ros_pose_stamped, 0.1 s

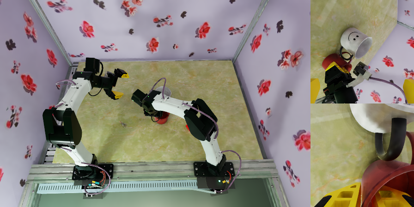R 306 -14 53, 33 -13 -94, -17 -98 8, 10. L 389 146 200, 27 -76 -59, 56 -38 74, 93. Camera -162 -8 947, 51 -1 -86, -2 -100 0
right_pose: {position: {x: 0.3062, y: -0.0141, z: 0.0527}, orientation: {x: 0.981, y: -0.075, z: 0.171, w: 0.056}}
right_gripper: {position: 0.0101}
left_pose: {position: {x: 0.3889, y: 0.1461, z: 0.2001}, orientation: {x: 0.829, y: 0.327, z: -0.017, w: 0.453}}
left_gripper: {position: 0.0932}

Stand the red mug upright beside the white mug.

right_pose: {position: {x: 0.3065, y: -0.0129, z: 0.0509}, orientation: {x: 0.981, y: -0.078, z: 0.168, w: 0.053}}
right_gripper: {position: 0.0000}
left_pose: {position: {x: 0.3889, y: 0.1461, z: 0.2004}, orientation: {x: 0.829, y: 0.327, z: -0.017, w: 0.453}}
left_gripper: {position: 0.0935}
